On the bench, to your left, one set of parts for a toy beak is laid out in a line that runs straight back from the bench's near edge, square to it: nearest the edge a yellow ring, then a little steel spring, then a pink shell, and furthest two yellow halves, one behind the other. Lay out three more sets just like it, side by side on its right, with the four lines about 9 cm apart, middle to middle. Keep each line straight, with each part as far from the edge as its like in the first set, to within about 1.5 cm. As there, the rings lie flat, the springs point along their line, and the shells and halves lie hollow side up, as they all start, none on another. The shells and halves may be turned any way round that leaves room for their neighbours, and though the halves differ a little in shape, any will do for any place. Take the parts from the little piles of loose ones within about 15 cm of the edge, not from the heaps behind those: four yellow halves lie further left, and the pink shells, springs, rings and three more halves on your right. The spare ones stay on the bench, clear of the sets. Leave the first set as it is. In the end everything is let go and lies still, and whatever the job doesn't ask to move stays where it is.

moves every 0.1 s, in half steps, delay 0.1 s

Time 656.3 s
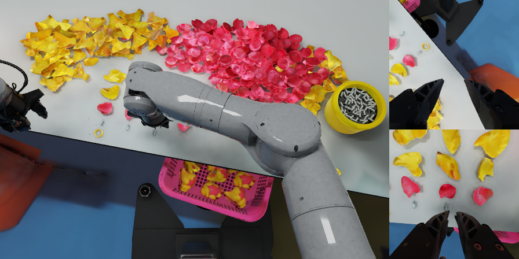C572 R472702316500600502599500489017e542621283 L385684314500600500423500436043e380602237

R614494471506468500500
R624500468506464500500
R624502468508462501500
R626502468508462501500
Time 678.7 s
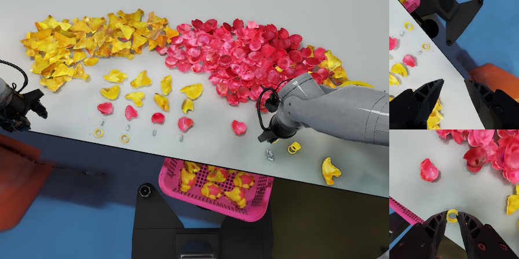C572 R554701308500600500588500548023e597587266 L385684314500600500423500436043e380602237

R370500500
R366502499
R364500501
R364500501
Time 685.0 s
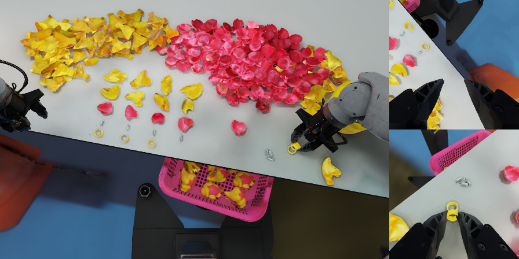C572 R576709304466591477442500581023e606600258 L385684314500600500423500436043e380602237

R502486498
R502470500
R500452504
R498444504
R498464506
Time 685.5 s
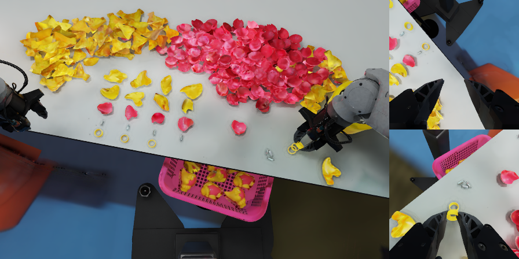C572 R576703303467591476442501581023e608598256 L385684314500600500423500436043e380602237

R496484506e507504490
R498496502e504508494
hold
hold
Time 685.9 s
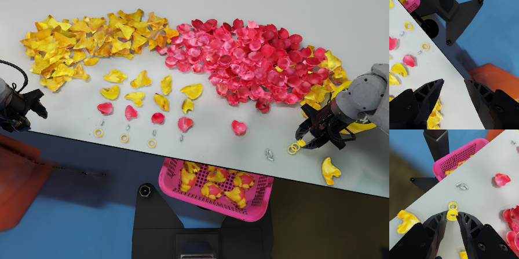C572 R576700304467591476442500581023e609598254 L385684314500600500423500436043e380602237

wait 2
R476500502502500498490
R454500501504500494490
R428498501507498492490
R414498499509496491490
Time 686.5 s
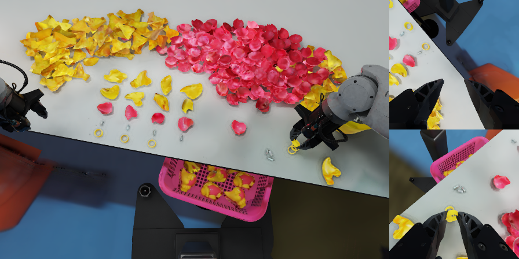C572 R571701304470593478443501582023e608597255 L385684314500600500423500436043e380602237

R392498499511494487490
R380498498513494483490e472506538
R366496497517492481490e459512549
R361500493517494481490
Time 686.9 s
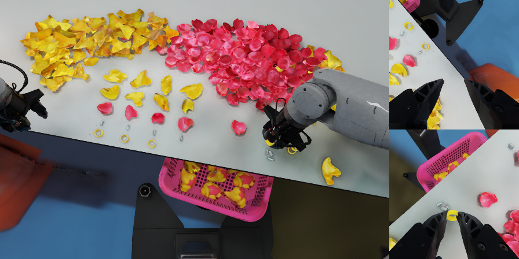C572 R550701305481597487442500581023e603596262 L385684314500600500423500436043e380602237

R359500491517492479490
R361500493519492477490
R359500493519492479490e385526575
R359502493519492479490e370534566
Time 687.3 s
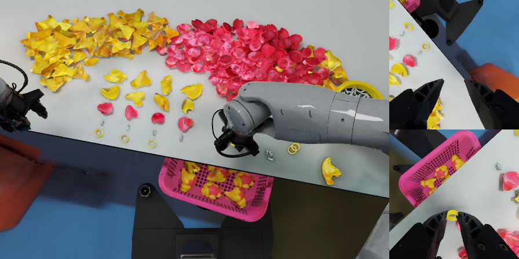C572 R523701305499600500440499580023e586598276 L385684314500600500423500436043e380602237

R361506491515494481490
R365506493513494483490
R383516495511494487490
R400526496511496489490
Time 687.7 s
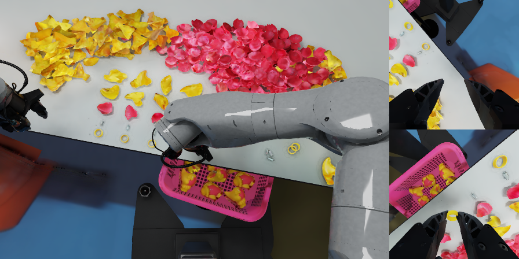C572 R497702304512599512437498578023e559603286 L385684314500600500423500436043e380602237

R438542496505498492490
R466554494
R490548499
R498536496
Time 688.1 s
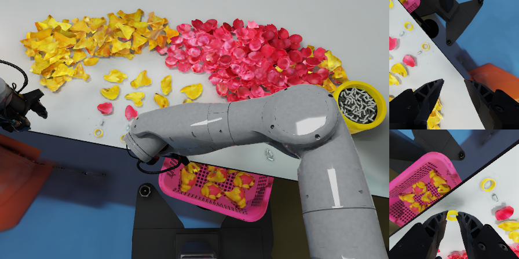C572 R486709304516597516436498577023e543609286 L385684314500600500423500436043e380602237

R500518498500500500514
R500508498500500500507
R498502500500500500505
hold
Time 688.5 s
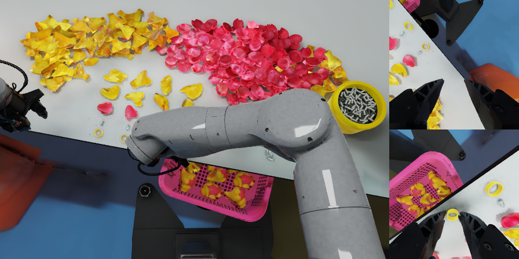C572 R486713304516598515436498577031e542611286 L385684314500600500423500436043e380602237

hold
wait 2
R500486498
R498470498
R504450500500502502516
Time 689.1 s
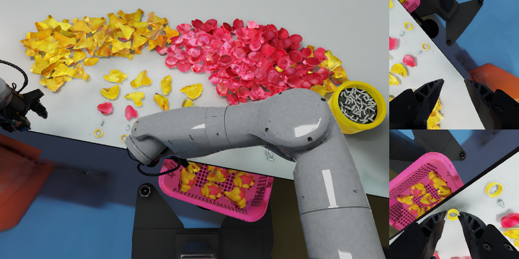C572 R485711303516598515436499577030e543610286 L385684314500600500423500436043e380602237

R512440499500506502516
R538440500500510504509
R556446498498512504500
R586456499496520506500
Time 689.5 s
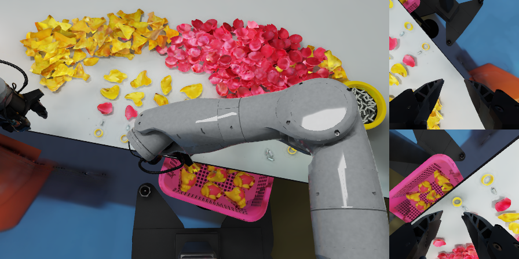C572 R490701302515598513440498580045e551604286 L385684314500600500423500436043e380602237

R602460500495524508500
R616466501495528510500
R618468500495530510500
R622470498495530512500
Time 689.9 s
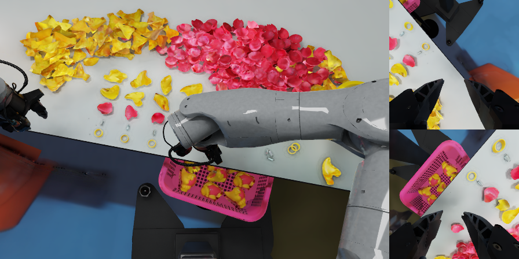C572 R511694301512599507454499589045e573599282 L385684314500600500423500436043e380602237

R622468498495530512500
R618468498497528510500
R612472499497526510500
R596476498497520508500e579502419
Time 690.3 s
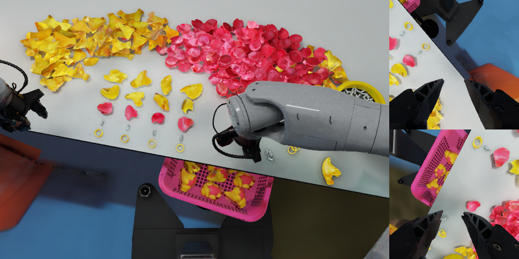C572 R535688301504600502472500596045e597597268 L385684314500600500423500436043e380602237

R584478497498516506500e563506426
R562484498500512506500
R550488499500510504500
R526492500
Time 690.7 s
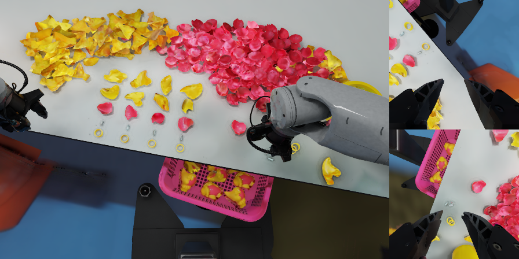C572 R551685300500600500482500598045e608597255 L385684314500600500423500436043e380602237

R508496499
hold
hold
hold
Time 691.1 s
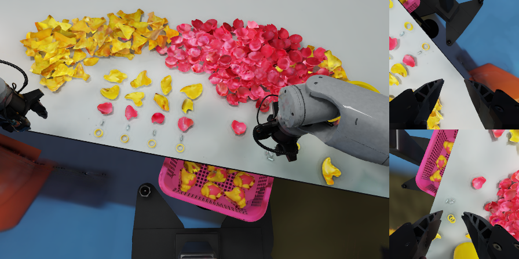C572 R553684300500600500484500599045e610597253 L385684314500600500423500436043e380602237

hold
hold
hold
hold
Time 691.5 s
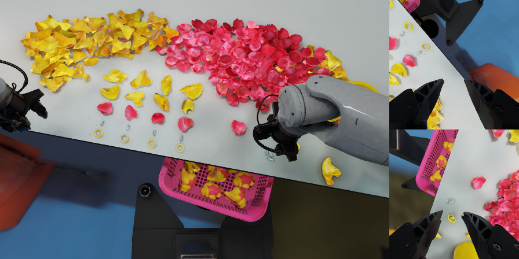C572 R553684300500600500484500599045e610597253 L385684314500600500423500436043e380602237

hold
hold
hold
hold
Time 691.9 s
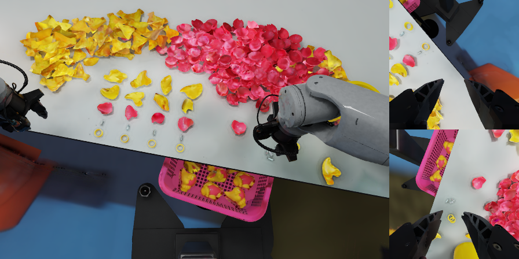C572 R553684300500600500484500599045e610597253 L385684314500600500423500436043e380602237

hold
hold
hold
hold
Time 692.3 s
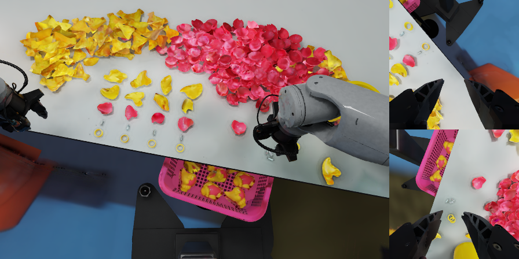C572 R553684300500600500484500599045e610597253 L385684314500600500423500436043e380602237

done
